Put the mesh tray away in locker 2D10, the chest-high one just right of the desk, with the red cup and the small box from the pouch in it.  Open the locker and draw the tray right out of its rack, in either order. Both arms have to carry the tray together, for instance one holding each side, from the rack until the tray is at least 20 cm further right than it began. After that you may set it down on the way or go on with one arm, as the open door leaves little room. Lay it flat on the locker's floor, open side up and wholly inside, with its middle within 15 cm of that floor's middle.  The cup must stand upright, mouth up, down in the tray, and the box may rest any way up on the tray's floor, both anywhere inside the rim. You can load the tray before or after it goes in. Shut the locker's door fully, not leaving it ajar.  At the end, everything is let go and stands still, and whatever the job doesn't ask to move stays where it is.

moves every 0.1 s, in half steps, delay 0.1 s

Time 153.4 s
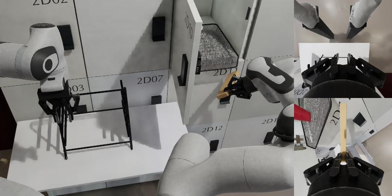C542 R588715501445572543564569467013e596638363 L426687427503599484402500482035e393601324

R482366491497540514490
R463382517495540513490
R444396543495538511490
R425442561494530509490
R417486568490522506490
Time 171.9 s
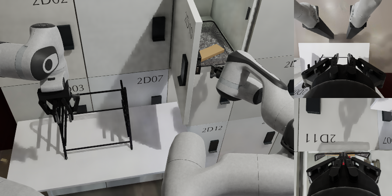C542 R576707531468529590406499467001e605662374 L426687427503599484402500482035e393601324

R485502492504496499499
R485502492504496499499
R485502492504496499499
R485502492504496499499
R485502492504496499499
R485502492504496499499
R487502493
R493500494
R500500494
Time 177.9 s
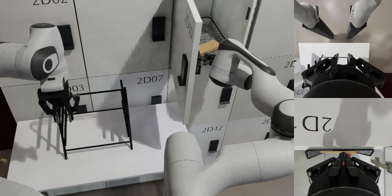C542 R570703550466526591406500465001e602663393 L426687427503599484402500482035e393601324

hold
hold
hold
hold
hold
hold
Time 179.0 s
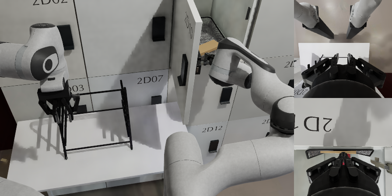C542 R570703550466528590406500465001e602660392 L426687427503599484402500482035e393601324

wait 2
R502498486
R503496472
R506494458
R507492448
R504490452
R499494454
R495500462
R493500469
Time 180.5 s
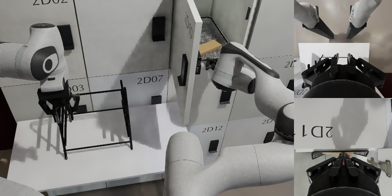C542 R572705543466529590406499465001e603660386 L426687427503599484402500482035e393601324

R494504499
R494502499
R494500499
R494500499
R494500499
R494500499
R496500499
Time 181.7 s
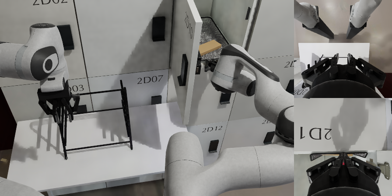C542 R571707543466527590407500464001e604663386 L426687427503599484402500482035e393601324

R505494497
R505494497
R505494497
R505494497
R505494497
R503494497
R503496497
hold
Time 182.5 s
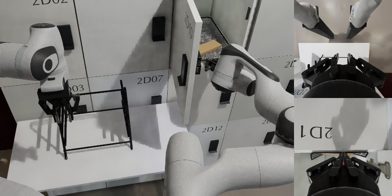C542 R571706543466527590406501465001e604663386 L426687427503599484402500482035e393601324

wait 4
R497500503
R497500512
R495498519
R496498526
R495498530
R495496536
R499494537
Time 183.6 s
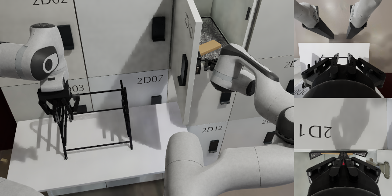C542 R570705543466527590407501464001e604663386 L426687427503599484402500482035e393601324

R503492538
R505492538
R504492540
R501494544
R501496546
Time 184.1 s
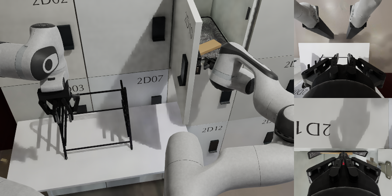C542 R570704545466526590407501464001e604663388 L426687427503599484402500482035e393601324

R500500548
R500504548
R501506544
R503510544
R503512536
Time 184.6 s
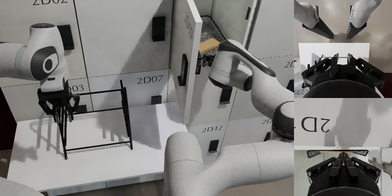C542 R569703549466525590407501464001e603663391 L426687427503599484402500482035e393601324

R504512532
R506512526
R506512524
R507512522
R507512522
R507512522
R507512522
R507512522
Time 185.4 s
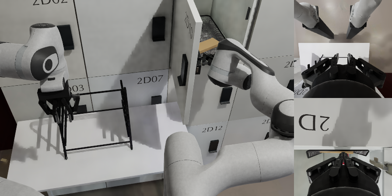C542 R568703551466525590407501464001e602663393 L426687427503599484402500482035e393601324

R505512520
R502512515
R502512509
R503512505
R501512502
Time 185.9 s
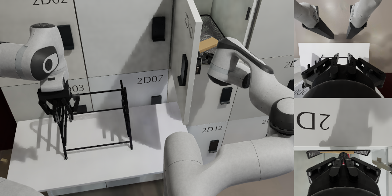C542 R569703553466525591406500465001e602664395 L426687427503599484402500482035e393601324

R501512502
R502490499
R503466497
R505450489497494487499
R507434479499486473499
R509436471502480461499
R514446462500476452499
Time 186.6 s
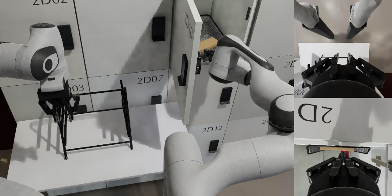C542 R569698553465525590407505462001e601658394 L426687427503599484402500482035e393601324

R513464456499474448499
R510480453499474446499
R507486450500472444499
R503490449500472444499
R501490449500472444499
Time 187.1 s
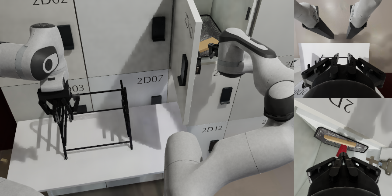C542 R573689550461532586419531451001e596642390 L426687427503599484402500482035e393601324

R503490447500472444499
R503488447500472444499
R503490447500472444499
R505490448498472444499
R503488449500472444499
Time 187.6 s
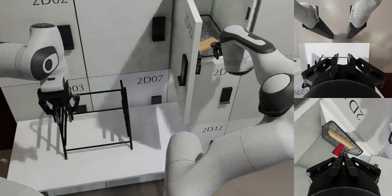C542 R574685545459541581441555442001e591632386 L426687427503599484402500482035e393601324

R503486449500472444499
R501486449500472444499
R501486449499472446499
R501486449499472446499
R503486449499472446499
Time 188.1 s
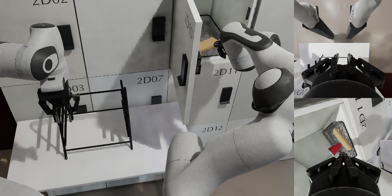C542 R576681540460550577467570437001e586625382 L426687427503599484402500482035e393601324

R503488449500474444499
R503488449500474444499
R503490449500474444499e455454468
R503492449499472446499e455458468
R504492452499472446499
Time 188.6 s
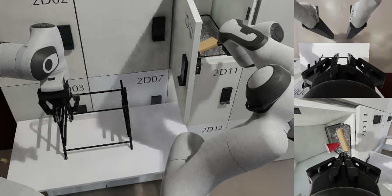C542 R578676534466559573503578438001e581619377 L426687427503599484402500482035e393601324

R502500461498480460499
R498508468496488474499
R494514476494494484499
R493516480495496488499
R492514482494496490499
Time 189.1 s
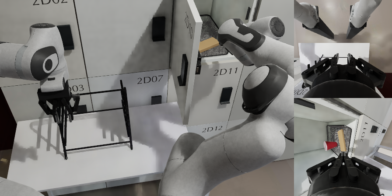C542 R579674531470563571521577440001e578616374 L426687427503599484402500482035e393601324

R494512482494496490499
R494512482494496490499
R494512482494496490499
R494512482494496490499
R496510483494498490499
R496510483496498493499
R499506487498500493499
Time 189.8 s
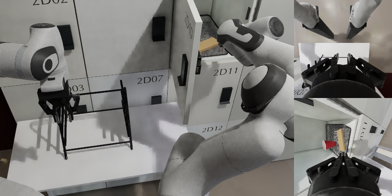C542 R579675530470564570523576440001e577616374 L426687427503599484402500482035e393601324

R498504491
R500502494
R499502496
R499500496
hold
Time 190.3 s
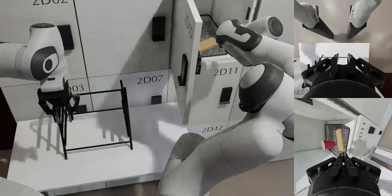C542 R579675529471566570525575439001e576614373 L426687427503599484402500482035e393601324

hold
hold
R501476457496502499499
R503452416494502499499
R506432378490504498499
R511424360490506498499
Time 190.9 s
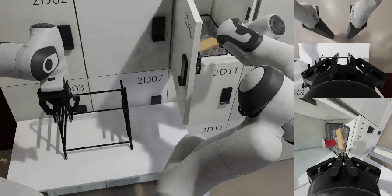C542 R578671523471567569527574439001e573613368 L426687427503599484402500482035e393601324

R510424356490508498499
R507422359490508499499
R498424378495506503499
R491422390500504506499
R484420399504504507499
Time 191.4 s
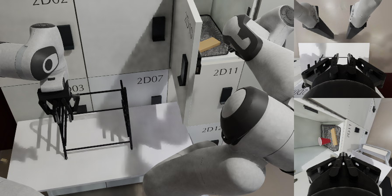C542 R581660498478575562528566430001e560609347 L426687427503599484402500482035e393601324

R482434423506502508499
R477434422508504508499
R473436419509506506499
R469434410507508506499
R474440423507506506499
